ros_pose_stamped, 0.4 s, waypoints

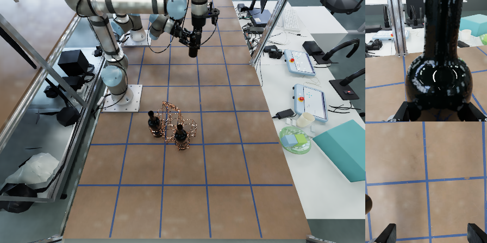R 520 -234 339, 4 -2 -100, -6 -100 2, 88. L 506 -38 229, 87 -19 -46, -21 -98 2, 68. Camera 441 -1060 896, -1 49 -87, 100 0 -1
right_pose: {position: {x: 0.5204, y: -0.2337, z: 0.3392}, orientation: {x: 0.999, y: -0.029, z: 0.021, w: 0.012}}
right_gripper: {position: 0.0878}
left_pose: {position: {x: 0.5062, y: -0.0384, z: 0.2288}, orientation: {x: 0.851, y: -0.084, z: 0.515, w: 0.061}}
left_gripper: {position: 0.0683}

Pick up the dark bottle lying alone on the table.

left_pose: {position: {x: 0.4026, y: -0.1229, z: 0.2528}, orientation: {x: 0.817, y: -0.217, z: 0.517, w: 0.138}}
left_gripper: {position: 0.0276}
